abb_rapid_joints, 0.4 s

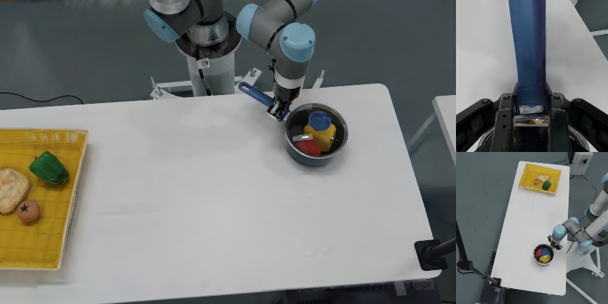R joints 163 -95 -124 -52 90 174, 255 382 75, 0 -1 -100, -98 18 0, 35. Camera 841 521 1020, -39 -21 -90, -44 90 -2
MoveAbsJ [163.2,-95.1,-123.7,-52.1,89.9,173.9], vmax, fine, tool0;
g_MoveTo 35.2;

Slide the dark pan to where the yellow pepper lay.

MoveAbsJ [167.4,-95.1,-123.4,-52.1,90.2,178.2], vmax, fine, tool0;
g_MoveTo 0.1;
